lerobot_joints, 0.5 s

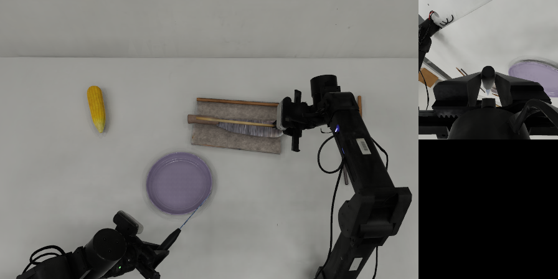R joints 3 112 102 -60 -31 -79, 442 -196 120, 25 55 -80, -97 12 -22, 7. L joints -59 36 43 -52 6 -35, 89 107 153, 26 -66 -70, 52 71 -48, 20. Camera -3 -10 892, 46 1 -89, 1 -100 -1
{"right_j1.pos": 3.1, "right_j2.pos": 112.1, "right_j3.pos": 102.0, "right_j4.pos": -59.8, "right_j5.pos": -31.3, "right_j6.pos": -79.0, "right_grip.pos": 8, "left_j1.pos": -59.2, "left_j2.pos": 36.1, "left_j3.pos": 43.3, "left_j4.pos": -51.7, "left_j5.pos": 6.4, "left_j6.pos": -35.4, "left_grip.pos": 23}

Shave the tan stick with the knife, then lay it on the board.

{"right_j1.pos": -0.2, "right_j2.pos": 123.3, "right_j3.pos": 113.5, "right_j4.pos": -60.8, "right_j5.pos": -32.5, "right_j6.pos": -84.0, "right_grip.pos": 0, "left_j1.pos": -59.2, "left_j2.pos": 36.1, "left_j3.pos": 43.3, "left_j4.pos": -51.7, "left_j5.pos": 6.4, "left_j6.pos": -35.4, "left_grip.pos": 0}
